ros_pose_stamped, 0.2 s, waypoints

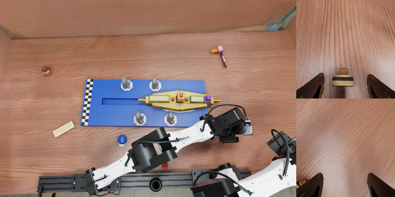R 113 -472 175, 38 -44 -81, -76 -65 0, 57. L 181 -351 60, -3 -69 -72, -100 5 -1, 57. Camera 32 32 909, 36 -1 -93, -4 -100 0
right_pose: {position: {x: 0.1132, y: -0.4724, z: 0.1755}, orientation: {x: 0.864, y: -0.399, z: 0.278, w: 0.129}}
right_gripper: {position: 0.0572}
left_pose: {position: {x: 0.1814, y: -0.3510, z: 0.0599}, orientation: {x: 0.637, y: -0.674, z: 0.260, w: 0.270}}
left_gripper: {position: 0.0569}

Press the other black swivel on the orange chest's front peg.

right_pose: {position: {x: 0.1132, y: -0.4724, z: 0.1752}, orientation: {x: 0.864, y: -0.398, z: 0.280, w: 0.130}}
right_gripper: {position: 0.0571}
left_pose: {position: {x: 0.1827, y: -0.3479, z: 0.0547}, orientation: {x: 0.640, y: -0.674, z: 0.254, w: 0.268}}
left_gripper: {position: 0.0572}
